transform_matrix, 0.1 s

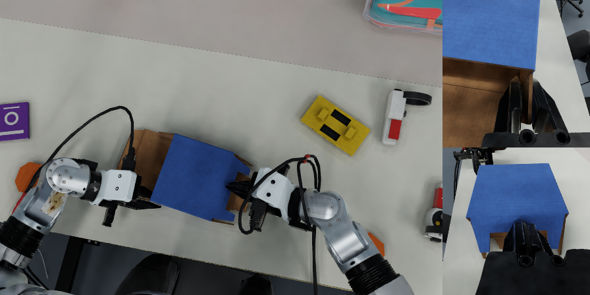R 256 -6 74, 5 88 -47, 100 -7 -2, 0. L 199 119 32, 9 -83 -54, -99 -12 2, 7. Camera 115 -26 899, 24 7 -97, 28 -96 0
right matrix: 0.048 0.997 0.054 0.256 0.471 -0.070 0.880 -0.006 0.881 -0.017 -0.473 0.074; gripper: 0.000
left matrix: 0.087 -0.992 0.089 0.199 -0.537 -0.122 -0.835 0.119 0.839 0.025 -0.543 0.032; gripper: 0.007

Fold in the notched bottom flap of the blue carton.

right matrix: 0.055 0.997 0.051 0.255 0.480 -0.071 0.875 -0.007 0.876 -0.023 -0.482 0.071
left matrix: 0.074 -0.995 0.070 0.199 -0.539 -0.099 -0.837 0.117 0.839 0.024 -0.543 0.032
